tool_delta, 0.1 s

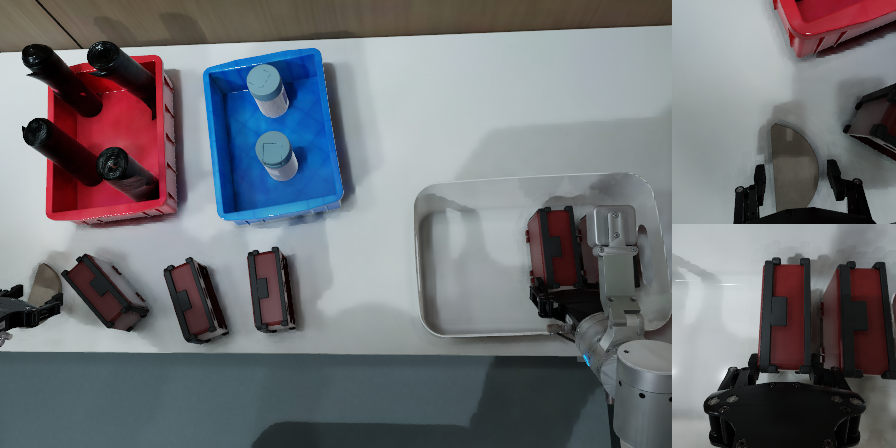R 221 796 114, -3 86 52, 100 0 5, 46. L -521 831 114, 10 88 46, 98 -1 -20, 59. Camera 861, -9 96 25, 100 9 0

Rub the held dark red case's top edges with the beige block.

R499501500499500500515 L500500500500500500501
